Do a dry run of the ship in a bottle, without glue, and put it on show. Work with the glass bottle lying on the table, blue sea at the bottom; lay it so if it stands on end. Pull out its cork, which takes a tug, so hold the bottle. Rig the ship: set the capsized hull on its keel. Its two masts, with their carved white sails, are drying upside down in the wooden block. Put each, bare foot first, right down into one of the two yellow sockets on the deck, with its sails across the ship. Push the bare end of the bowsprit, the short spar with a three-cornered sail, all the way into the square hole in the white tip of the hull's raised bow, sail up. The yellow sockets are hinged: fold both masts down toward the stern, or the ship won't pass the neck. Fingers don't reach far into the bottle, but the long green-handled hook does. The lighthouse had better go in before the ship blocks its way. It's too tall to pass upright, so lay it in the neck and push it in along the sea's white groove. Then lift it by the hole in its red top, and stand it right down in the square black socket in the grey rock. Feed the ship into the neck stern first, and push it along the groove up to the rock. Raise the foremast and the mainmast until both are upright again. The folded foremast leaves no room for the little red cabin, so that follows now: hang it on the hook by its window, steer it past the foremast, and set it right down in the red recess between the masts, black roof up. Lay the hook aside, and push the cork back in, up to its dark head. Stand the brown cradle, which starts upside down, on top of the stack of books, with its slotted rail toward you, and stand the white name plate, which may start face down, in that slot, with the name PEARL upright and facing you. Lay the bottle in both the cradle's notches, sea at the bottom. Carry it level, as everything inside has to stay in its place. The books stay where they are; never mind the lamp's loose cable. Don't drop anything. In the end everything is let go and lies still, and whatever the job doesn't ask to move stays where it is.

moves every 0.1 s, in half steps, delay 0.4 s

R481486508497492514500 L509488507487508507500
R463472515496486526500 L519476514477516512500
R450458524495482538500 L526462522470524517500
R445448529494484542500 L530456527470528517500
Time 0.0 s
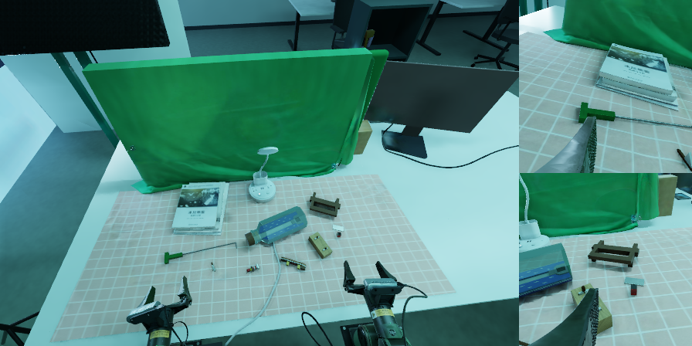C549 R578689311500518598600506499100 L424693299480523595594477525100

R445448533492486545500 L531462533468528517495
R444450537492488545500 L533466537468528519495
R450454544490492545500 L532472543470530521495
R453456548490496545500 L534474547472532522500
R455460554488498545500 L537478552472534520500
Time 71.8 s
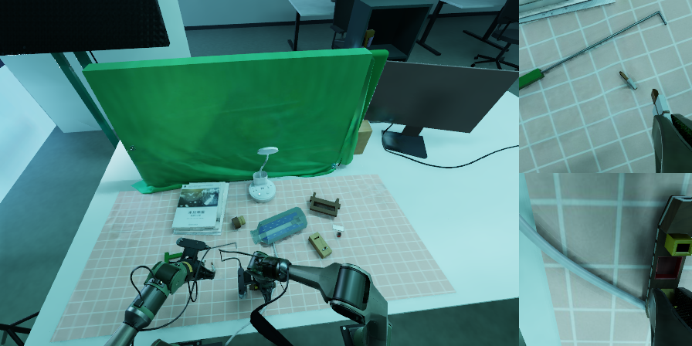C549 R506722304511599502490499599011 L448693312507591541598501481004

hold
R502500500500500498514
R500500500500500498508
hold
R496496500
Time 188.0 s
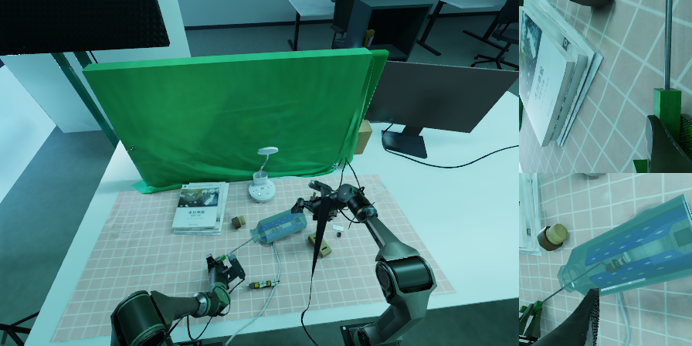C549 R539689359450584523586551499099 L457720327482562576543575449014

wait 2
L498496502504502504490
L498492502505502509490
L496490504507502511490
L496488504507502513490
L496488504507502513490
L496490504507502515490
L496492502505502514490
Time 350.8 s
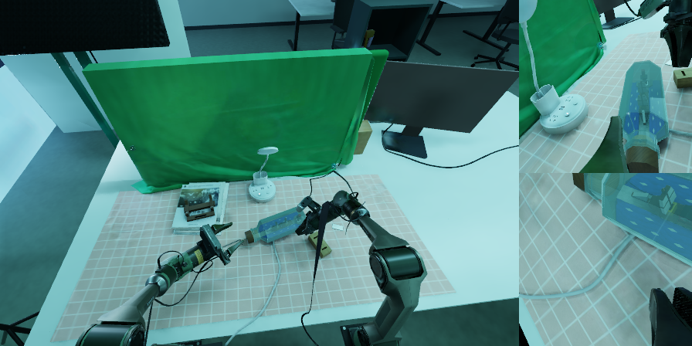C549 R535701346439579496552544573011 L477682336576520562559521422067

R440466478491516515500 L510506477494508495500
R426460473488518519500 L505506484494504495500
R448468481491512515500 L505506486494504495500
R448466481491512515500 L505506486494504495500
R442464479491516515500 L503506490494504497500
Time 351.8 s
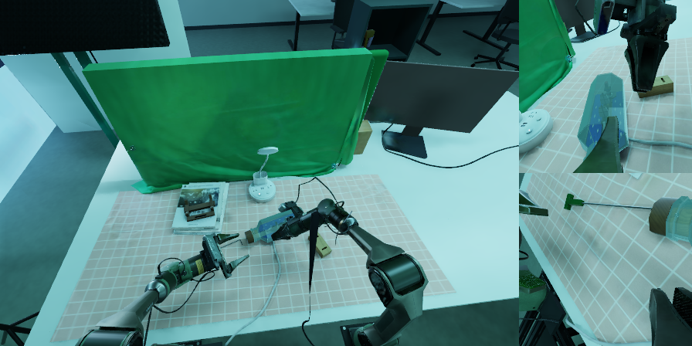C549 R510690336424565496553566554011 L483682325585517550547517413070

R469476489497508510500
R477478492497506508500
R483480492497506506500
R485482493497506506500
R485484493499506506500
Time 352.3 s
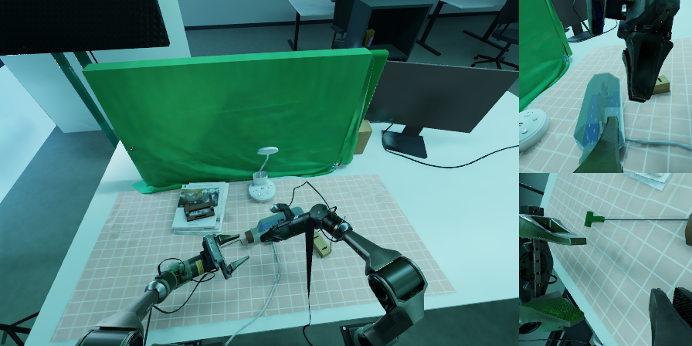C549 R500687333419559498552572546011 L483682325585518549547516413070

R484484495499504506500
R486482495500504504500
R492484497
R496486500
R500486502
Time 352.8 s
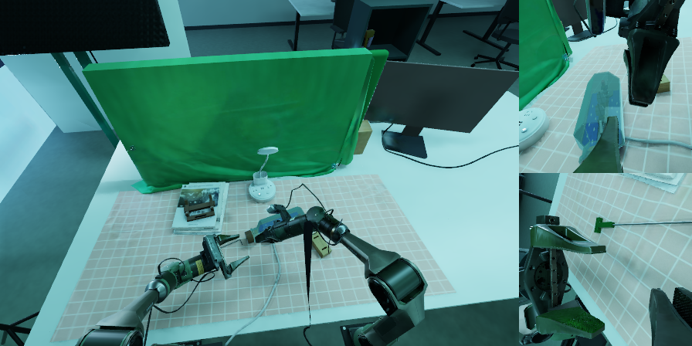C549 R496685332417556500551575542011 L483682325585518549547515413070

R500486502
R500486500
R500488502
R500492502
R500496502
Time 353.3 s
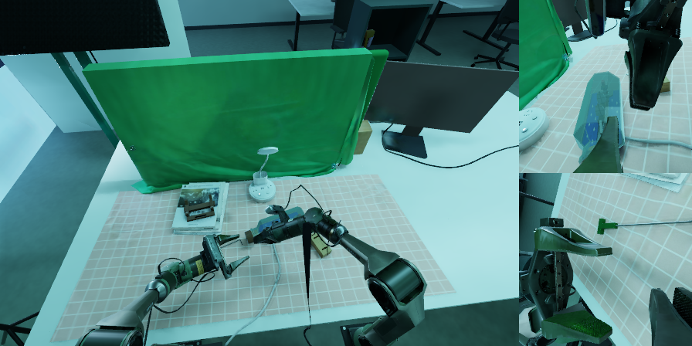C549 R495684331417556500551576540011 L483683325585518549547515413070

hold
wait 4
R522506520511496495513
R542512542521490488513
R548516545525488486507
R560526546526486480514
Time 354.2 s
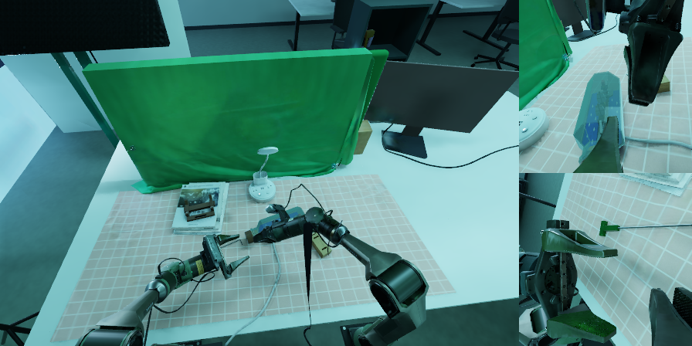C549 R495683331416555501550576541010 L483683325585518549547515413070

R566532544524484478514
R565532540522484478507
R569532538520484478511
R575534539520482476511
R577534539518482476506
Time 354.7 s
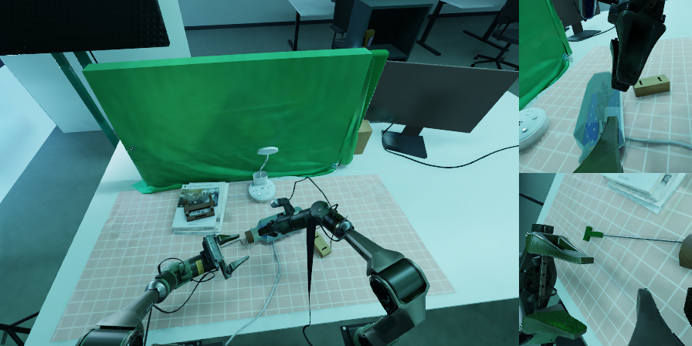C549 R502683339420559506553566553033 L483683325585518549547515413070

R581536536516484475500
R583536532515484473500
R587538532515484473500
R562530520508486481500
R565534518508486481500
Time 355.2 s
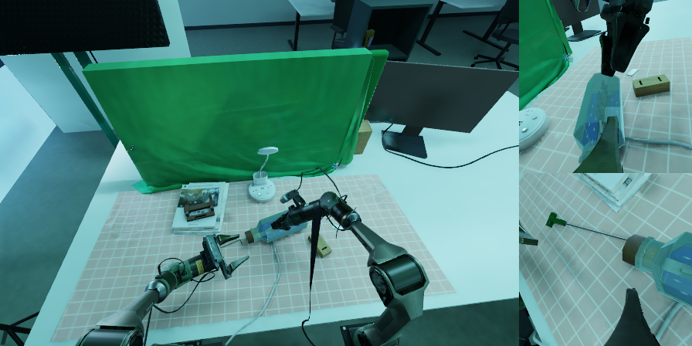C549 R515687348427568510555549568047 L483683325585518549547515413070

R571538519508486479500
R584542526510484475500
R565534518506488480500
R565538516506488480500
R571542517506486480500
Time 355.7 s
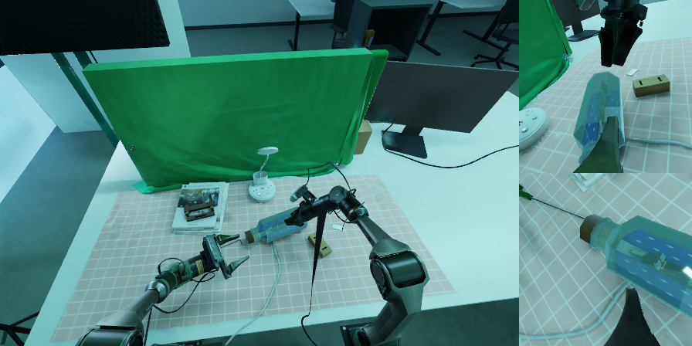C549 R528691354436576512555534576047 L483683325585518549547515413070

R582548522508486477500
R565538514504488482500
R565540510502488482500
R571544511504486480500
R585552512504484478500
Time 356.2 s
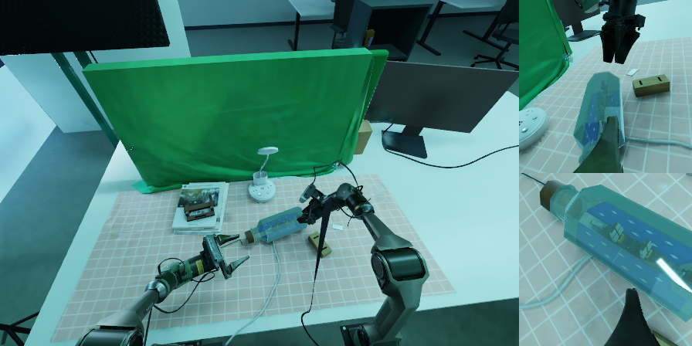C549 R541696359445582514552521583047 L483683325585518549547515413070

R566542506502488482500
R566542504500488482500
R572542503500486482500
R588548504500484478500
R568540500499488484500
